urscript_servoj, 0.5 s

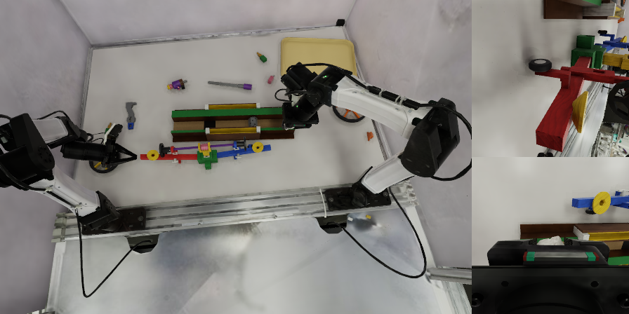R joints 39 89 70 -60 -6 40, 231 -192 134, 6 20 -98, 2 98 20, 36. L joints 20 102 45 -66 54 39, 199 329 74, -3 -86 -50, -2 -50 87, 0. Camera -145 5 885, 36 -2 -93, -9 -100 -2
servoj([0.6736, 1.5587, 1.2193, -1.0522, -0.1116, 0.7058]) # right
rq_move(159) # right
servoj([0.3416, 1.7836, 0.7807, -1.1474, 0.9353, 0.6806]) # left
rq_move(255) # left

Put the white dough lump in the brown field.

servoj([0.8221, 2.1053, 1.9432, -1.1505, -0.1319, 0.8894]) # right
rq_move(166) # right
